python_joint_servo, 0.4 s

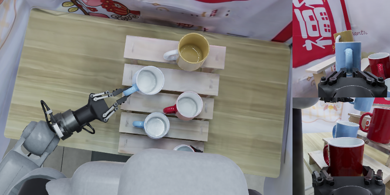R joints 42 -73 -140 118 -6 38 -29, 121 -112 114, 65 68 -33, 75 -64 16, 78. L joints 108 -46 -35 -130 -17 -16 26, 291 72 283, 57 -82 -4, -81 -55 -22, 15. Camera 108 10 1320, 16 1 -99, 8 -100 0
right.servo_j([0.725, -1.270, -2.452, 2.059, -0.111, 0.659, -0.498])
right.gripper.move(0.078)
left.servo_j([1.880, -0.796, -0.614, -2.270, -0.291, -0.280, 0.460])
left.gripper.move(0.015)

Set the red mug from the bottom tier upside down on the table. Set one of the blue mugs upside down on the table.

right.servo_j([0.550, -1.259, -2.254, 2.273, -0.281, 0.591, -0.419])
right.gripper.move(0.037)
left.servo_j([2.115, -0.906, -0.798, -2.384, 0.013, -0.365, 0.329])
left.gripper.move(0.000)
